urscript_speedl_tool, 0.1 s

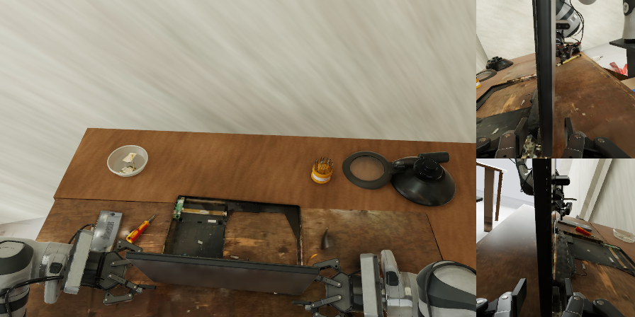R 137 788 347, -96 25 15, 8 -26 96, 48. L -183 781 376, 97 24 -1, -8 27 -96, 46. Camera 839, 1 73 69, 100 -1 0

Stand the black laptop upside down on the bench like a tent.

speedl(in_tool([0.003, 0.002, 0.009, 0.00, 0.00, 0.00]), a=5) # right
rq_move(129) # right
speedl(in_tool([-0.001, 0.002, 0.013, 0.00, 0.00, 0.00]), a=5) # left
rq_move(136) # left
